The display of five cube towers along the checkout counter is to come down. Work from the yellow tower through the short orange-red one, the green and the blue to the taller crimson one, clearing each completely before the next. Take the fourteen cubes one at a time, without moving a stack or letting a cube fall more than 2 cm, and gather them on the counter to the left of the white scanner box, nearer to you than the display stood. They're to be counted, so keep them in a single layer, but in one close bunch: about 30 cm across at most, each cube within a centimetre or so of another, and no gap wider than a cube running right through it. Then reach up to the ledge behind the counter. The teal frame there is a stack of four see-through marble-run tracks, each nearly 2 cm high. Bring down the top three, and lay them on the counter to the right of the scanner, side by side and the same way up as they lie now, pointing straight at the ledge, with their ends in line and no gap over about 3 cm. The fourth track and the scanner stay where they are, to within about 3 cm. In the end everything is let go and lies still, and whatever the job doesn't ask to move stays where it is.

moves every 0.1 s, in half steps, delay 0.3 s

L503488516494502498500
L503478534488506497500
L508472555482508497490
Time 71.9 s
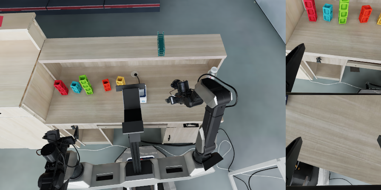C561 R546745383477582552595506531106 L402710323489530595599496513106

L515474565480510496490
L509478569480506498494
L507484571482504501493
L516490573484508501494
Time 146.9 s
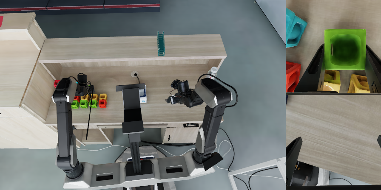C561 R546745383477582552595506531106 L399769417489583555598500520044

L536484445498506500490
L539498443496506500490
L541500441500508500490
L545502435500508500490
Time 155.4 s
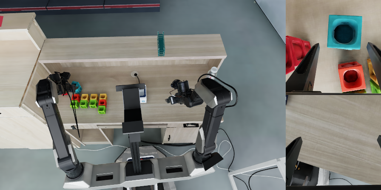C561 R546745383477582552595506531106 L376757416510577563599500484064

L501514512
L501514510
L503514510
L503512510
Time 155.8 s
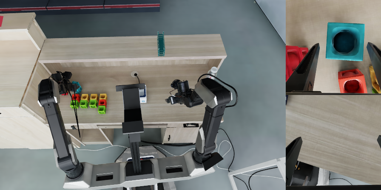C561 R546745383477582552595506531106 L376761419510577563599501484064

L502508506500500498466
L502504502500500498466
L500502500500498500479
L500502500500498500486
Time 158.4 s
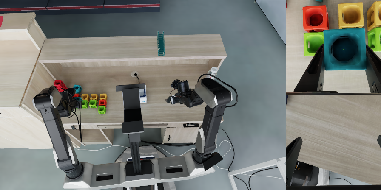C561 R546745383477582552595506531106 L391758382501576565600501498045

L510532477498496500490
L512538471
L509540485
L504540494
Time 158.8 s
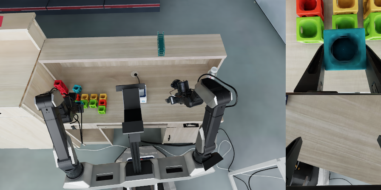C561 R546745383477582552595506531106 L393760378500575566600501499044

L502536500
L500520502
L500516504
L500516504
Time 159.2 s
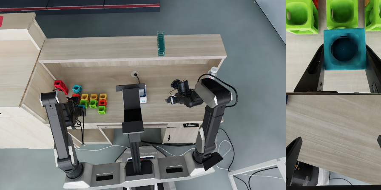C561 R546745383477582552595506531106 L394767376500576565600500500044

L500518504
L500518502
L500514504
L500514504
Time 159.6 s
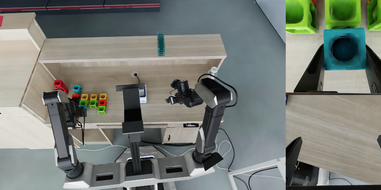C561 R546745383477582552595506531106 L394771376500576565600500500044

L500512504
L500506502
hold
hold
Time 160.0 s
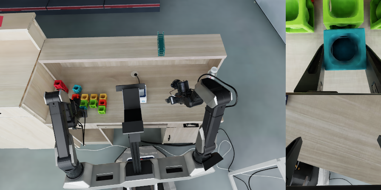C561 R546745383477582552595506531106 L394774377500576565600500500044

hold
L500502500498498500514
L500502500498498500508
L500478500
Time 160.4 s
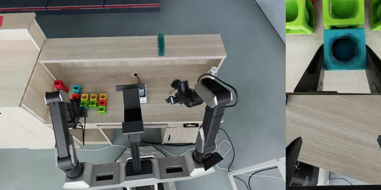C561 R546745383477582552595506531106 L394774377500576565600501500044

L500456500
L493434512504502500500
L488430521
L475448544500506500514
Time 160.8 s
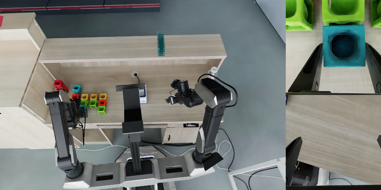C561 R546745383477582552595506531106 L395771377500577564600500500052

L467464566500512500514
L465478559500508502508
L465490559500508502508
L465498563498512502507
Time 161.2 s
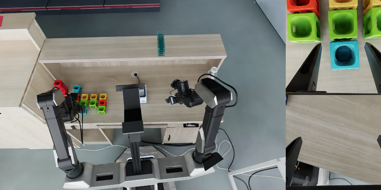C561 R546745383477582552595506531106 L393763381503578562600499496061

L463500567498510502500
L463504565498510500500
L465504561498510500500
L466504556498508502500
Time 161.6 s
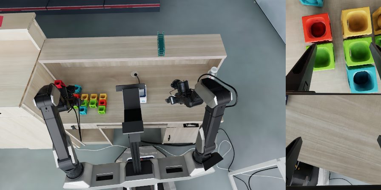C561 R546745383477582552595506531106 L387761393507579561599500488071

L477500540498506502500
L481500533498504500500
L484500527498504500500
L484502525
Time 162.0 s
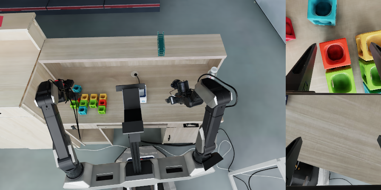C561 R546745383477582552595506531106 L380762404511581558598500480072

L486500521500502500500
L489500517500504500500
L489500513
L491500513498502502500
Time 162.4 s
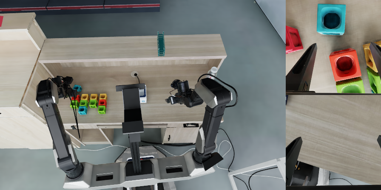C561 R546745383477582552595506531106 L378763409513581557598500478072

L491502513
L491500513
L494500506
hold
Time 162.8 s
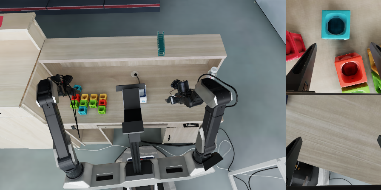C561 R546745383477582552595506531106 L377763411514582556597500476072

hold
hold
L501516510
L502530520500496500500
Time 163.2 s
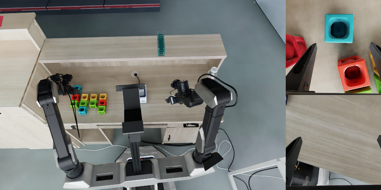C561 R546745383477582552595506531106 L376763413513582556597500476072

L505528514
L509524515
L505520518
L505518518502498500500
L505520512
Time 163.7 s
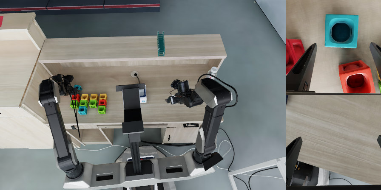C561 R546745383477582552595506531106 L376768415513582556598500478072

L505516510
L503512512
L503512510
L503514510
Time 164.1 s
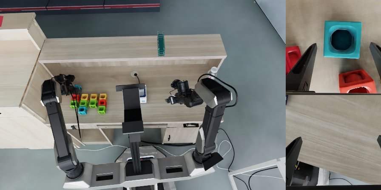C561 R546745383477582552595506531106 L377771418512582556598500479072

L503512508
L504506504500498500460
L504502502500498500460
L504500502500500500472
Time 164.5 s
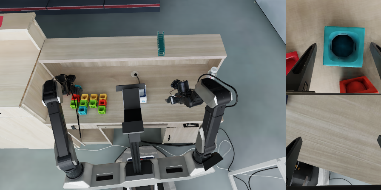C561 R546745383477582552595506531106 L377774420512582557598500479072

L502498502500500500487
L502498502500500500487
L502500500500500500487
L502472500
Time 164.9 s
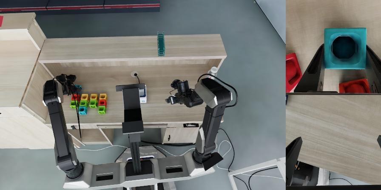C561 R546745383477582552595506531106 L377774420512582557598501479044

L500446500500498500490
L509416489502494500490
L518398477504492500490
L533426456502494500490
L542460445500494500490
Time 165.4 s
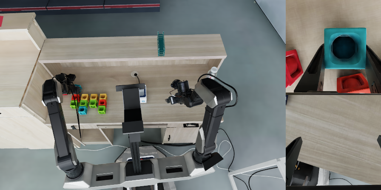C561 R546745383477582552595506531106 L378769419511582555598500481044

L547484435498494500490
L534494452
L531488456500498500490
L536484451502494500490
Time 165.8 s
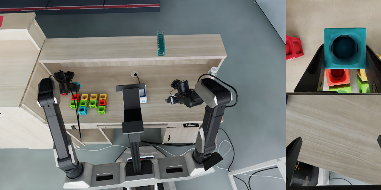C561 R546745383477582552595506531106 L383756412507581558599501486044

L545486435500494498490
L536490455
L532492454498498500490
L536492449500494500490
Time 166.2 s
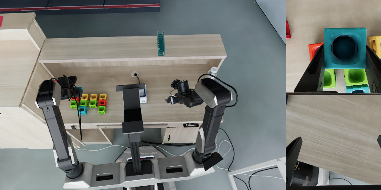C561 R546745383477582552595506531106 L390755402505581558599500490044

L549492436500496500490
L534496454
L533504456500498500490
L536510451500494500490
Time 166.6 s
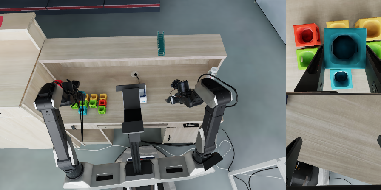C561 R546745383477582552595506531106 L398753391503582558600500494044

L547516433498496498490
L534512452
L522520470500498500490
L517530481
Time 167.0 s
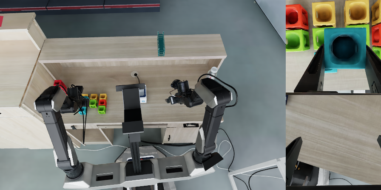C561 R546745383477582552595506531106 L404755383502582558600500497044

L522546474498498500490
L520550469
L513546485
L506544496
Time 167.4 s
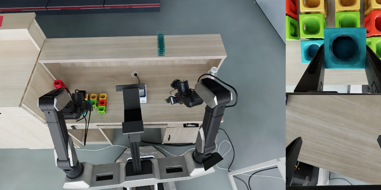C561 R546745383477582552595506531106 L409760377500581559600500500044

L502538500
L500522500
L500516502
L500516504
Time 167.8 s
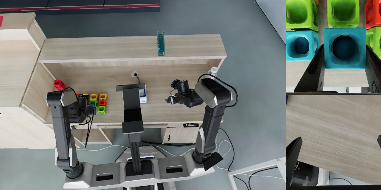C561 R546745383477582552595506531106 L410767376500581558600500499044

L500518502
L500518502
L500516504
L500516504
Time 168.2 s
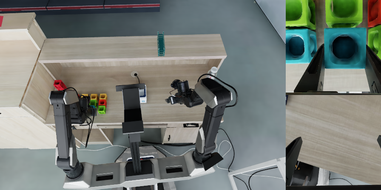C561 R546745383477582552595506531106 L411771376500582558600500499044

L500512504
L500506502
hold
hold
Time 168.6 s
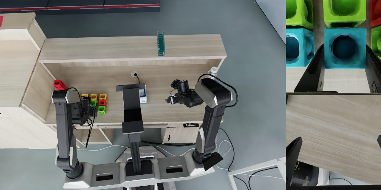C561 R546745383477582552595506531106 L411774376500582558600500499044

hold
L500502500500498500514
L500502500500498500508
L500476498
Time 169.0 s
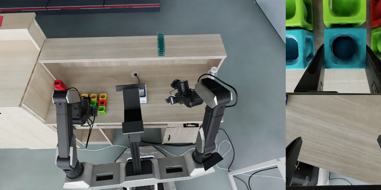C561 R546745383477582552595506531106 L411774376500581558600500499044

L500450498
L489412507
L479392510
L452392530508498501510
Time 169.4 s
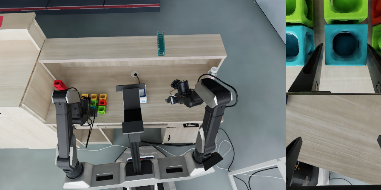C561 R546745383477582552595506531106 L411773375500582557600500500052

L430406547510498501510
L422438548508496501506
L426456544508496501500
L431468539
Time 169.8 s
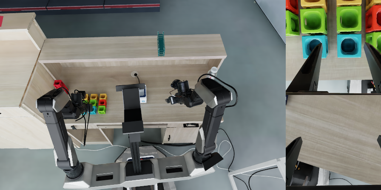C561 R546745383477582552595506531106 L405755378501582557600500499058

L456480523
L456484527
L448488530502500500500
L429484539506496500500
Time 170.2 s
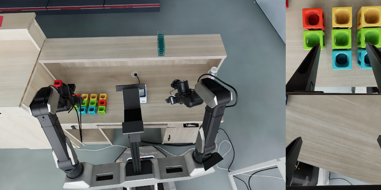C561 R546745383477582552595506531106 L392747386500580560600500500061

L454490525
L454494523
L446494530
L427490538504496502500
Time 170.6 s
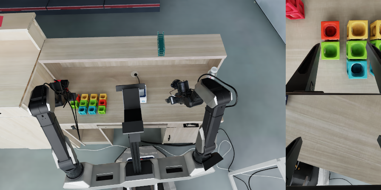C561 R546745383477582552595506531106 L381744392499578562600500502061

L452492526
L456494525
L450494530
L437492535504498500500
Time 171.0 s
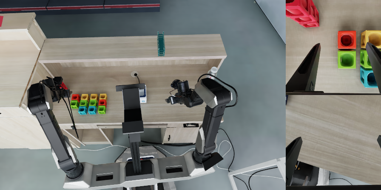C561 R546745383477582552595506531106 L371743397498577563600501502061

L452494524
L463496517
L469496518
L469494518
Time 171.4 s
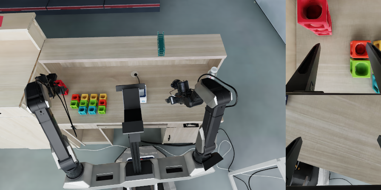C561 R546745383477582552595506531106 L363742402499577564600500502061

L475496514
L479498510
L483498509
L485498509
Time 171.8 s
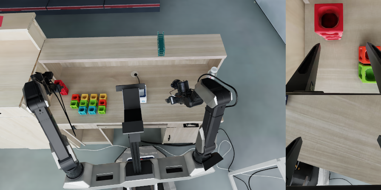C561 R546745383477582552595506531106 L358742405499577564600500502061

L485498507
L485496507
L488498505502500500500
L494498504
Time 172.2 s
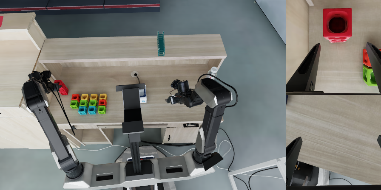C561 R546745383477582552595506531106 L355742407499577564600500502061

hold
hold
hold
L499514514
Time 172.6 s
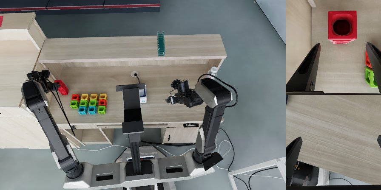C561 R546745383477582552595506531106 L353742408499577564600500502061

L498528526
L500526522
L505524518
L502520520
L500518522
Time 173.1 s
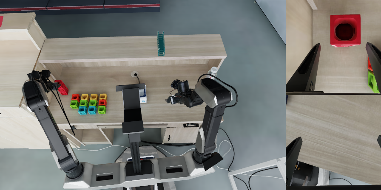C561 R546745383477582552595506531106 L352744410499576564600500502061

L501520516
L501516512
L501512512
L501512514
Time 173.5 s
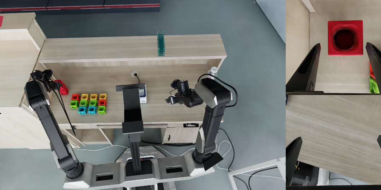C561 R546745383477582552595506531106 L352748413499576564600500502061

L501512512
L503512510
L501506508500500500469
L502502504500500500469
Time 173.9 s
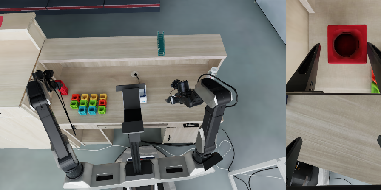C561 R546745383477582552595506531106 L352751416499576564600500502061

L502500502500500500481
L502500502500500500487
L502500500500500500487
L502500500500500500487
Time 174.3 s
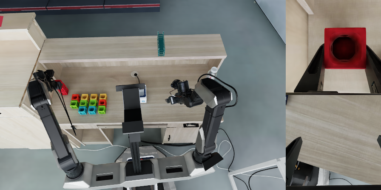C561 R546745383477582552595506531106 L352752417499576565600500502044

L504480496
L506460494
L518460471
L530470448
L533490440
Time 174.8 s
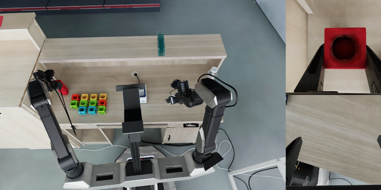C561 R546745383477582552595506531106 L353751416499577564600499502044

L533500438
L535502437
L539504431
L528502452
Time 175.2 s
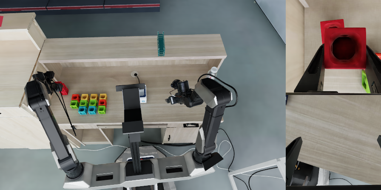C561 R546745383477582552595506531106 L358746408499576565600500501044

L528506452
L532506446
L541510433
L528508452
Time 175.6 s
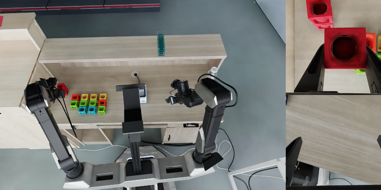C561 R546745383477582552595506531106 L364747397499576565600501501044

L526516454500502500490
L528524450
L537534437
L528526454
